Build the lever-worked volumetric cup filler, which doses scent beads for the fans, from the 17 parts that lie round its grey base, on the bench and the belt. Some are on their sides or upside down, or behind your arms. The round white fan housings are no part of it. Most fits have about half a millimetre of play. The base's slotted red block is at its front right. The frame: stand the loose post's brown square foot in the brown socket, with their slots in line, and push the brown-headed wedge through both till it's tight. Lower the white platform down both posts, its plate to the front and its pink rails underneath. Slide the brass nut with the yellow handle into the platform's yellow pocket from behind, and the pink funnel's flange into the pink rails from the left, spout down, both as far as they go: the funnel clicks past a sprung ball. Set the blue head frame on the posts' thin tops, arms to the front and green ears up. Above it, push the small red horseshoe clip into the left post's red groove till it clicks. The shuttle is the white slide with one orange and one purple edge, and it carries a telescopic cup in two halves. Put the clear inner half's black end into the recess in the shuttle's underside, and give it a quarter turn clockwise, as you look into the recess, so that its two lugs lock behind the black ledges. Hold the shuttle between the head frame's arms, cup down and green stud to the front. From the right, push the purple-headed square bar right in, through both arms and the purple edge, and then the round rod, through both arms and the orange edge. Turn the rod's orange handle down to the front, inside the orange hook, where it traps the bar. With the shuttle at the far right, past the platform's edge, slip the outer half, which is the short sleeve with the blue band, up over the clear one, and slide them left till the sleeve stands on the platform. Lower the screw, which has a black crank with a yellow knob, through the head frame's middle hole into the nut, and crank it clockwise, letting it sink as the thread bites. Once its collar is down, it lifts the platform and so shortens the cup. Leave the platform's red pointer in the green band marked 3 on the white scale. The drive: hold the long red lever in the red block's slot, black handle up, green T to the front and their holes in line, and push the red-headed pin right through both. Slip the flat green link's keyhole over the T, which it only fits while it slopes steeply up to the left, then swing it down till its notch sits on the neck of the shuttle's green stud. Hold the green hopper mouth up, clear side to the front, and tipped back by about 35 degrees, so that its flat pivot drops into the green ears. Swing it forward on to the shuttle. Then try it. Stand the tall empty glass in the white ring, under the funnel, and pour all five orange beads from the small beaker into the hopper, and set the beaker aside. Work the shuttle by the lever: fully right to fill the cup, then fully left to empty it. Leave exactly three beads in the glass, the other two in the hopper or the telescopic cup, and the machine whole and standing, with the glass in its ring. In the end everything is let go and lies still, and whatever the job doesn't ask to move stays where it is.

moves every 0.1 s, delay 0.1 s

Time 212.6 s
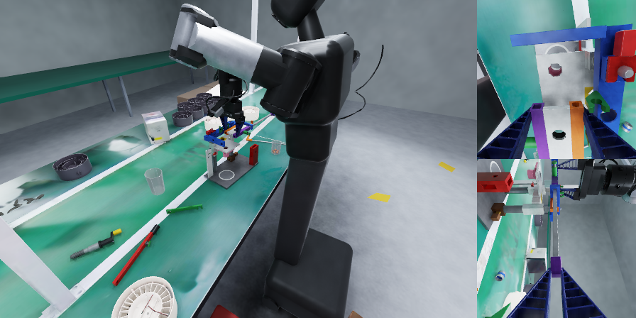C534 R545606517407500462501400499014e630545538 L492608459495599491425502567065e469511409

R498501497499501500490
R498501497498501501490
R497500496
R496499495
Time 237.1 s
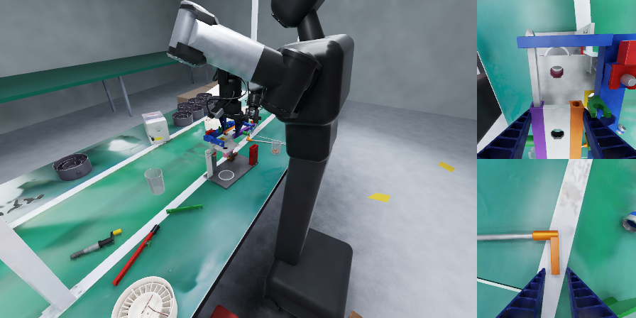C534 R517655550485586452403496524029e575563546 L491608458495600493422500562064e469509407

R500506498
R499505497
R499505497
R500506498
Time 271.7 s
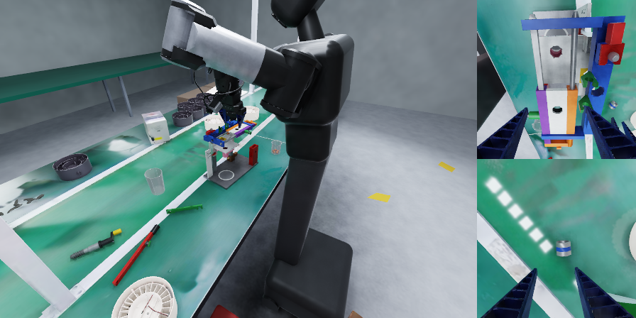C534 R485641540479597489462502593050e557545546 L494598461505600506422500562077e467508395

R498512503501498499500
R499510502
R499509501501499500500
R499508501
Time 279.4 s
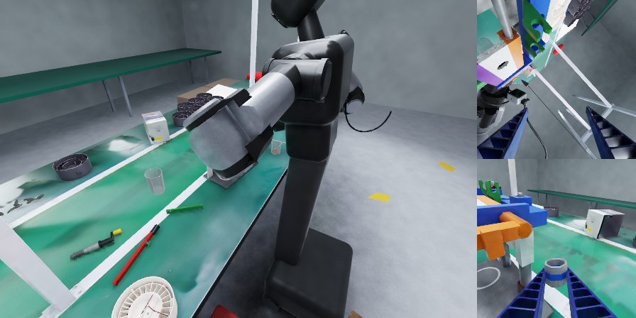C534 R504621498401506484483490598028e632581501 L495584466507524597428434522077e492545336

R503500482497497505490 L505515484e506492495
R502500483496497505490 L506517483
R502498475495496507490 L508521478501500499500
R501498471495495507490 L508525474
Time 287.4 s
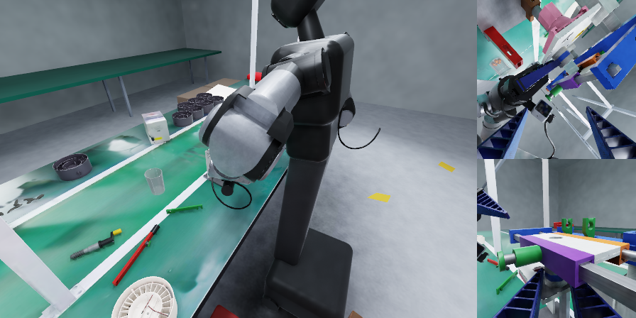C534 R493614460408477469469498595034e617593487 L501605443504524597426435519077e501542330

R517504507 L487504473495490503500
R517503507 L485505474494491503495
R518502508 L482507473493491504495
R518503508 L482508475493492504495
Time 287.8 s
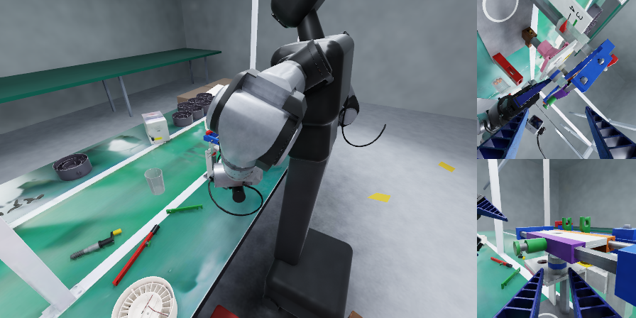C534 R499615462408477469469498595034e622591488 L493607432488532594428432514074e505533327

R517503507 L481510477493492504495
R518503507 L478512478492492505495e516494494
R518503507 L478513478492493505495e520498493
R510502505 L476514477492493505495
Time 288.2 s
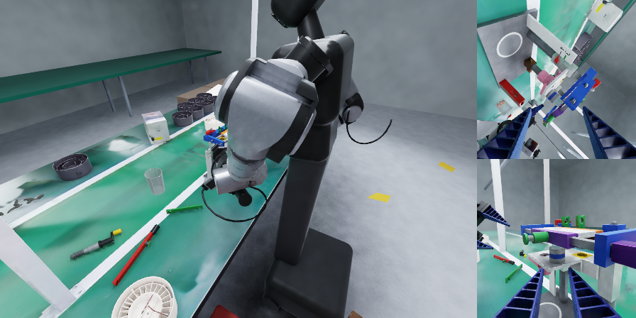C534 R507616464408477469469498595034e626588488 L484611423475540588432428514067e509528325

R503501503 L475516478490494505495
L476515479490494505495
L476515480490494505495e522508494
L476517479490494504495e523512494
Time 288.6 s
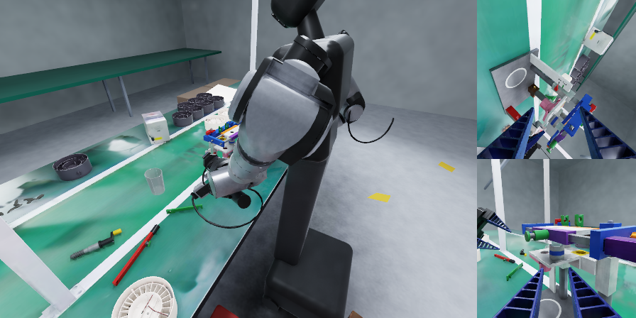C534 R508616465407477469469498595034e627587488 L474618414464550579436425518060e514529324

L475515480490495504495
L476516480489495504495
L475515481489495505495e513514498
L477514482490496504495
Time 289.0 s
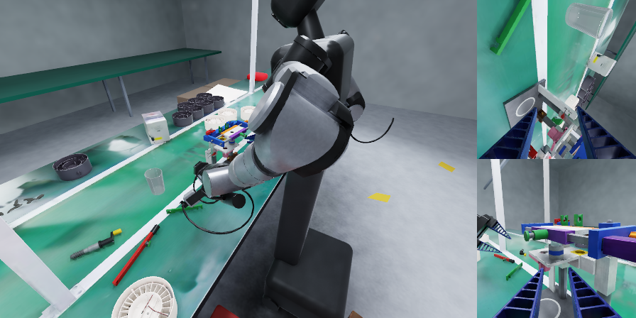C534 R508617465407478470469498595034e627587489 L464625405456559567439425526053e521533322

L476514482489497504495
L475515480488496504495
L477513483490496504495
L477512483489497503495
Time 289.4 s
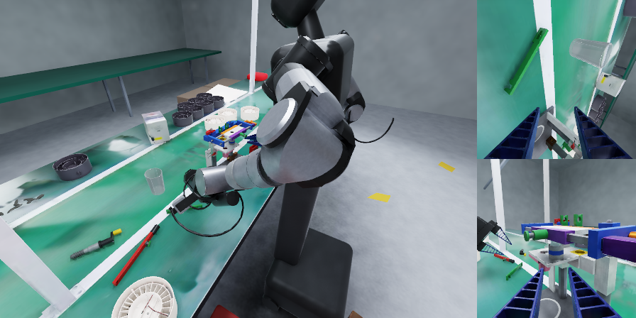C534 R508617465407478470469498595034e628587489 L455632397449567554441427535046e523539322

L475513480487497503495e488507503
L476511482489497504495e485504503
L478512482489498503495
L475512480488498503495
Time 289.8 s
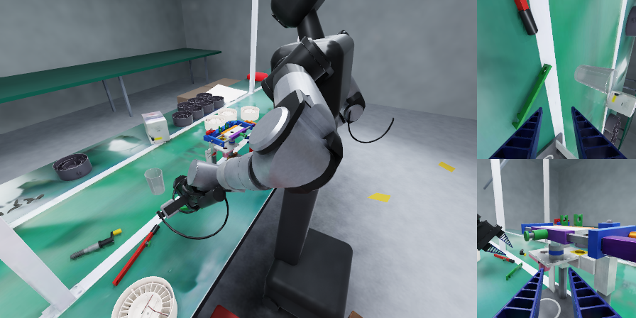C534 R508617465407478470469498595034e628587489 L445637389443572540443431544039e520543323

L476510482489499503495
L476509482489499503500
L473509480487498504500
L473508482488498504500
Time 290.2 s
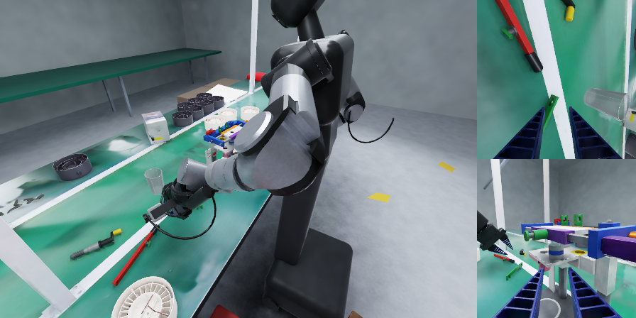C534 R508617465407478470469498595034e628587489 L434641381439575526445437555033e514546325

L473507483490499503500
L471507482489499503500
L470506481489499504500
L470506484490500504500
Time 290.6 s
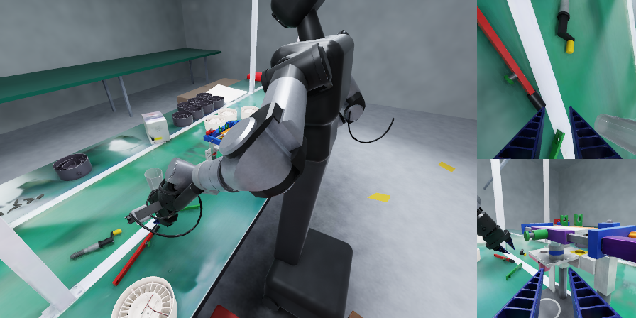C534 R508617465407478470469498595034e628587489 L422644374435575512447444564033e507550329

L469507484489499504500e477505512
L469506485490499504500e476503513
L470506487491500503500
L473506489493500502500
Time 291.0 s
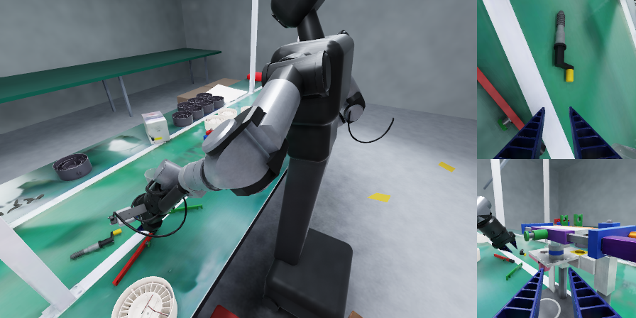C534 R508617465407478470469498595034e628587489 L410647367431572501450451571033e499553333

L478506492495500502500
L484504494496500502500
L488504496497500501500e486498509
L489504497e485495509
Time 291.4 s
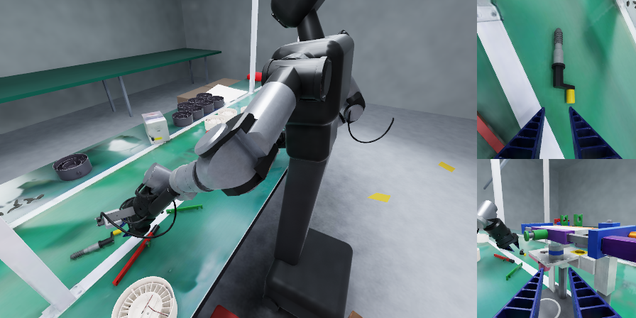C534 R508617465407478470469498595034e628587489 L401649364429570496451455575033e495557338

L489503497497500501500
L492504498
L494503499
L495502498499500500500e493497505
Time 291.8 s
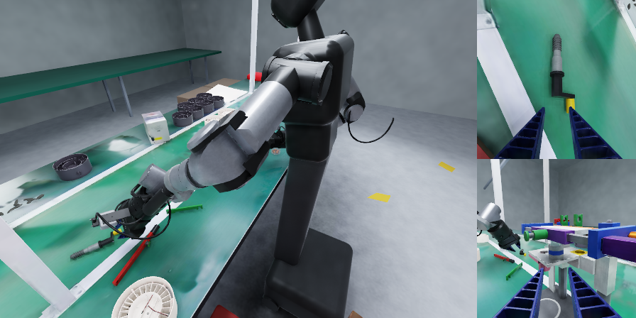C534 R508617465407478470469498595034e628587489 L397650363428569494451456576033e491556341

L495503499e492497505
L494502498498501501500
L495502498
L498502500
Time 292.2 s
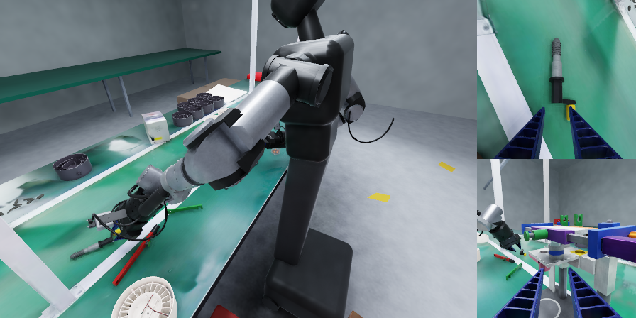C534 R508617465407478470469498595034e628587489 L395651362428569493452457577033e489556342

hold
hold
hold
L496507501
L492511500
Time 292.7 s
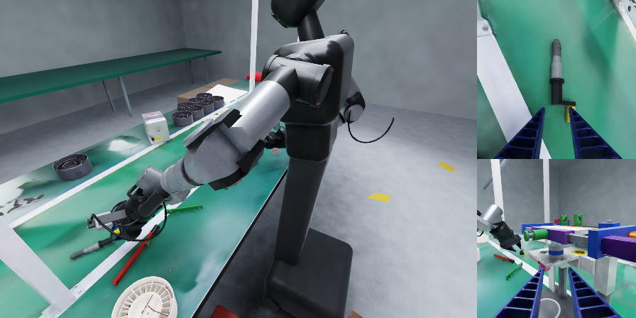C534 R508617465407478470469498595034e628587489 L394652362428569493452457577033e489557343

L492511499
L495505498500500501500
L496504499
L495505499e493500507
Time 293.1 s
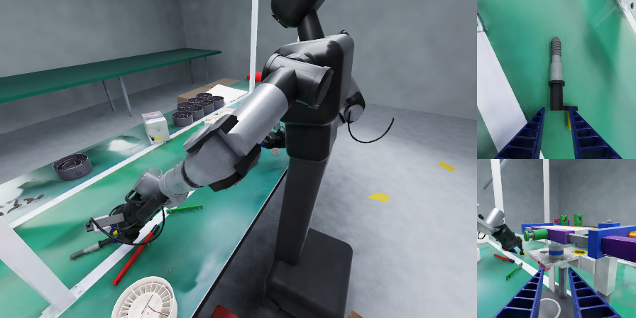C534 R508617465407478470469498595034e628587489 L392655362427568494453457577033e487561346

L494505500e492500508
L494504499
L495505498
L496504499
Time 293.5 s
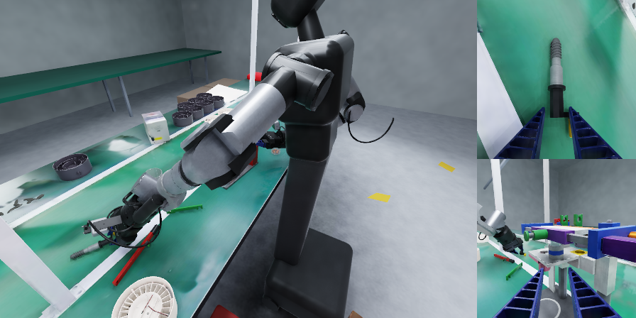C534 R508617465407478470469498595034e628587489 L389658362427568494453457577033e485562349

L497502499
L499502500500500500467
L500501500500500500467
L500500500500500500483
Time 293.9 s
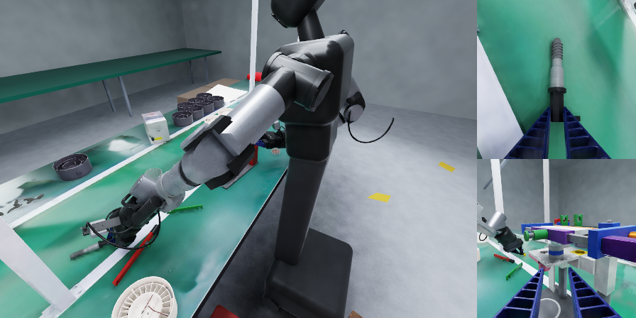C534 R508617465407478470469498595034e628587489 L388658362427568494453457577018e485562350

L500500500500500500483
L500500500500500500483
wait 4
R512501509504500500500 L500493504501499500490
R523501518508500499500 L499486507502498500490
R525503519509500499500 L499484508503499500490
R521500521507500498500 L498484513505498500490
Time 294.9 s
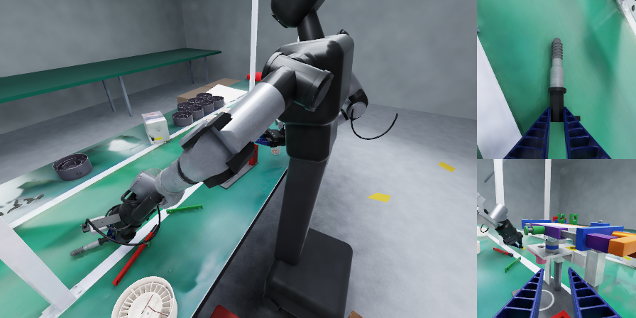C534 R514617470407480468469492595034e632584492 L388655364428569494451456575018e485560349

R521499526506500496500 L498484516506497500490
R518498525505500497500 L498485517506498500490
R512496526503501496500 L498486521508496499490e493486501
R509493531501501495500 L498485527511495498490e492486502
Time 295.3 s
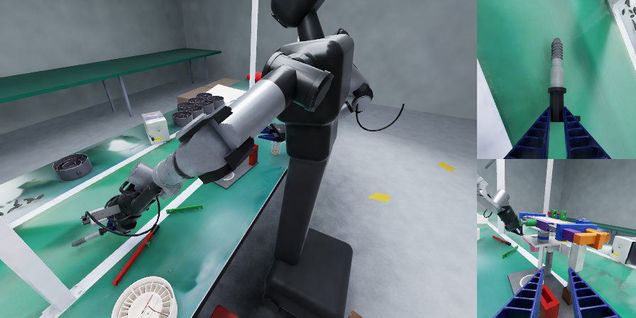C534 R523616482406489467469486594034e639576498 L388649371429570497446448567018e483555348

R507492526500501496500 L498487525509497499490
R499490523498501497500 L500488525509496499490
R494487524496501497500 L501486531511495498490
R493487522497500498500 L499485531511496498490
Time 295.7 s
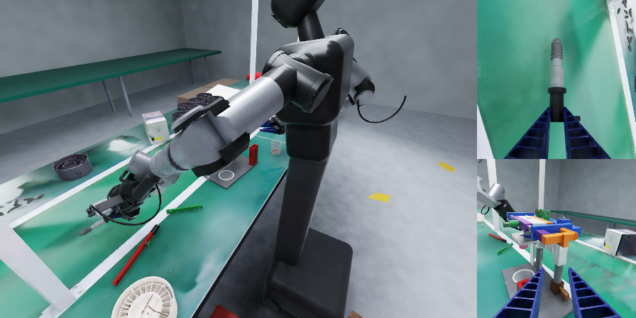C534 R524613491405493469469490595034e641571504 L388645380431572502442442557018e481552348

R487486517497500501500 L501486529510497498490
R480484516496500503500 L503485530511496497490
R478484515495500504500 L503484532511496497490
R476487513496500506500 L503483531510497497490
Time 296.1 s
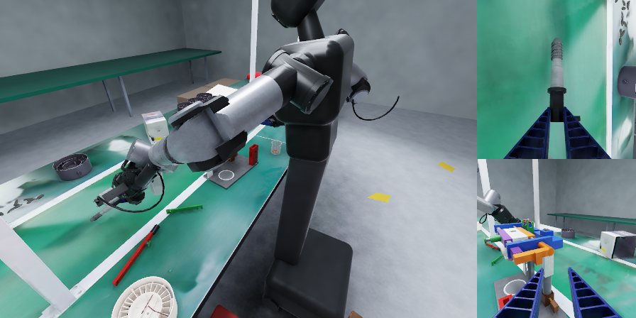C534 R518607499405489469469496595034e638571510 L390639393434574510436437543018e480550349

R473488511496500508500 L505483532511497497490
R471488510496500508500 L505483532511497497490
R483494506498500504500 L507483532510498496490
R495499501 L508482531510498495490
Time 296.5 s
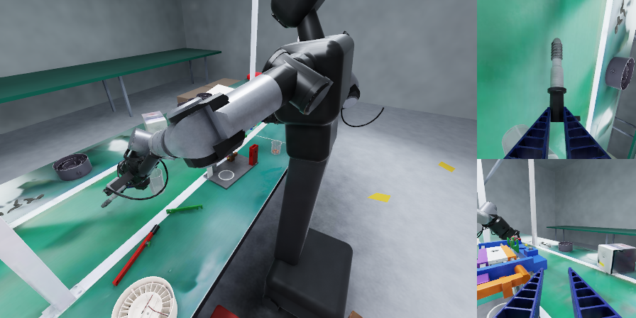C534 R508602503407478470470498595034e631578512 L392633406437576519430435530019e479549350

R499501499 L509481532510498495490
L505488519506499498490
L506487519506499498490
L510485524508498496490
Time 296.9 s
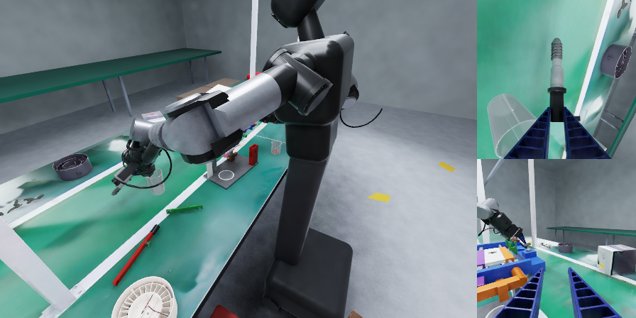C534 R507601504407478470470498595034e630578513 L396628417442577526425436520018e478547351

L512481531509499495490
L507487519505500497490
L508486518505500497490
L513484523507499495490
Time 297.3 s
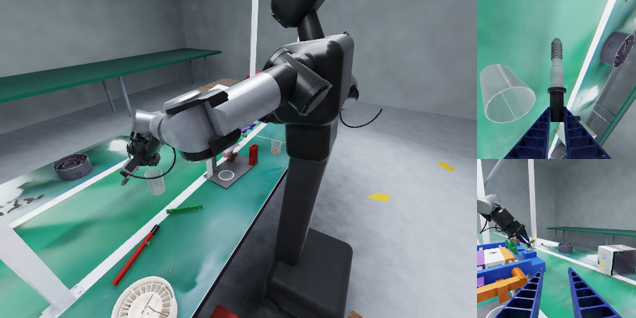C534 R507601503407478470470498595034e630579513 L400622426446577533421440512018e477546351

L515479529509500495490
L509487517505501497490
L510487516504501497490
L516483521506500495490
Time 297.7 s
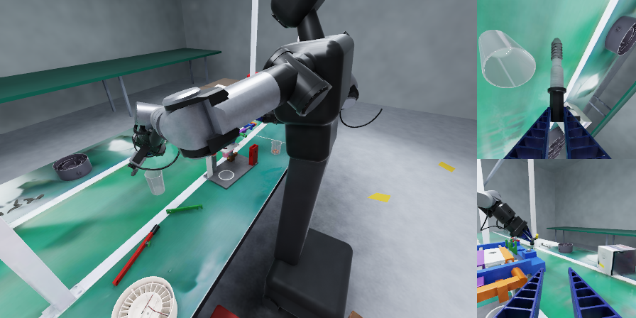C534 R507601503407478470470498595034e630579513 L406617435451577540417444507018e476544352

L518479527508501494490
L511487516505501497490
L511486514504501497490
L518483519505501495490
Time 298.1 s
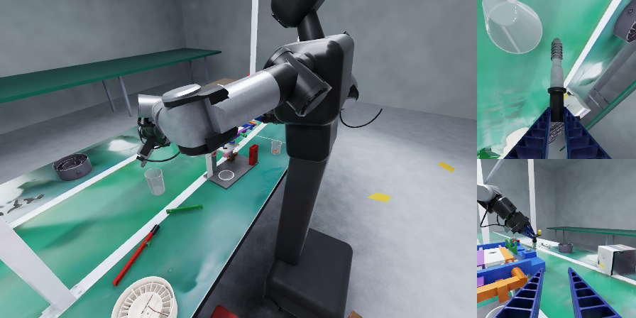C534 R507601503407478470470498595034e630579513 L412611443457577547413450503018e476543352

L520479524506502494490
L513487515504501496490
L513486513504501497490
L521483517505502495490
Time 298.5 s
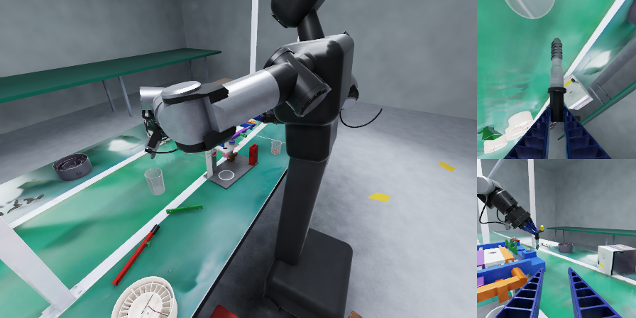C534 R507601503407478470470498595034e630579513 L419605450464577553410457501018e475541353

L524479520505503494490
L514487512503502497490
L514487511503502497490
L522483514504502495490
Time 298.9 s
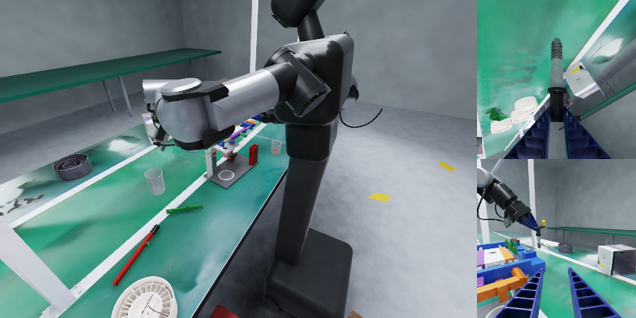C534 R507601503407478470470498595034e630579513 L427599457471576559407464501018e475540353

L526479517504503494490
L517487511502502497490
L517487510503502497490
L525484511503504494490
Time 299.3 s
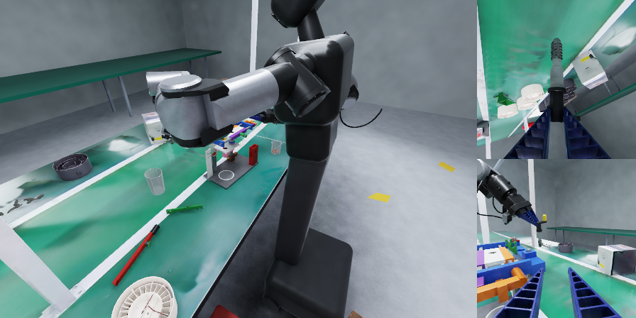C534 R507601503407478470470498595034e630579513 L437592462480574564404472503018e474538354

L528481513503504494490
L516487508502502497490
L519488507502503497490
L526485508502504495490
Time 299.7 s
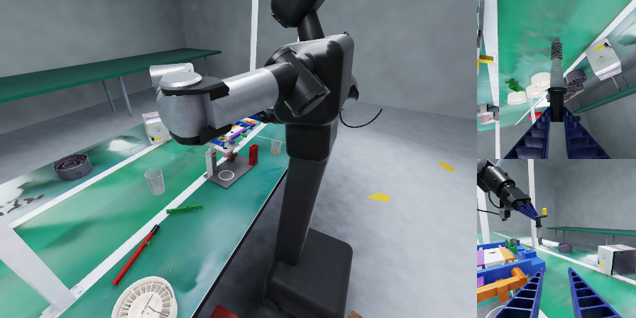C534 R507601503407478470470498595034e630579513 L445587466487574567403478506018e474537354

L531481510503505494490
L518488506502503497490
L519489504501503497490
L527486504501504495490
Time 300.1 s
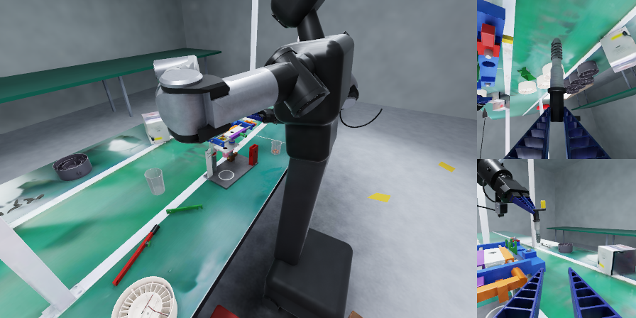C534 R507602503407478470470498595034e630579513 L455581469496572569402485510018e474536354

L531483506501505495490
L532485504501505495490
L531487503501505495490
L526490502500504496490
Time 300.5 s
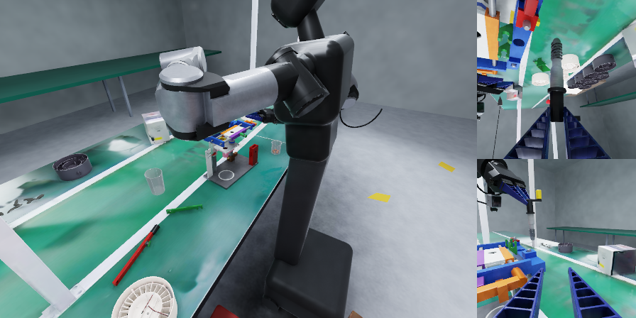C534 R507602503407478470470498595034e630579513 L468576471507571570402493517018e473535354

L514494501500502498490
L513497501501502498490
L514498501500503497490e500506501
L514499500500503497490
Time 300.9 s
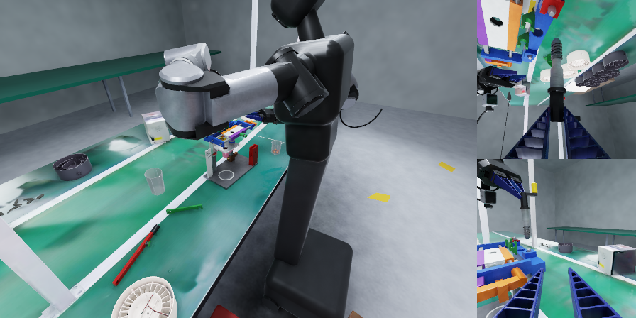C534 R507602503407478470470498595034e630579513 L475573471513570570402497521018e473535355

L511499500
L507500500
L505502500500501500490
L504503500
